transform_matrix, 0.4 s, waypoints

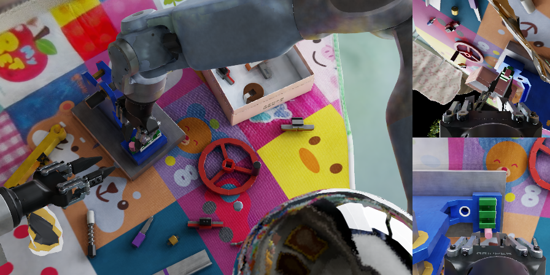R 476 57 80, -8 24 -97, -95 -31 0, 29. L 423 123 163, 20 -89 -40, 82 38 -43, 40. Camera 33 93 1113, 35 -15 -92, -40 -92 0
right matrix: 0.300 -0.950 -0.082 0.476 -0.918 -0.311 0.245 0.057 -0.258 0.002 -0.966 0.080; gripper: 0.029
left matrix: -0.536 0.820 0.200 0.423 0.241 0.376 -0.895 0.123 -0.809 -0.431 -0.399 0.163; gripper: 0.040

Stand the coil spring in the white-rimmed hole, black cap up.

right matrix: 0.303 -0.950 -0.082 0.481 -0.916 -0.314 0.250 0.048 -0.263 -0.001 -0.965 0.118
left matrix: -0.738 0.637 0.222 0.411 0.052 0.382 -0.922 0.134 -0.673 -0.669 -0.316 0.148; gripper: 0.038
